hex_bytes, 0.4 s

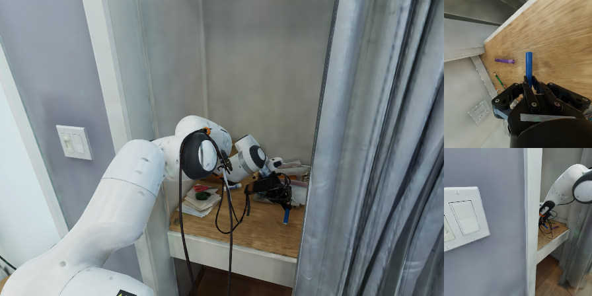R 256 677 858, 55 80 -23, -63 58 52, 17. Camera 761, -1 42 91, 100 2 0

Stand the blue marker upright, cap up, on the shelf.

75A7A38188FD68BB04FFF
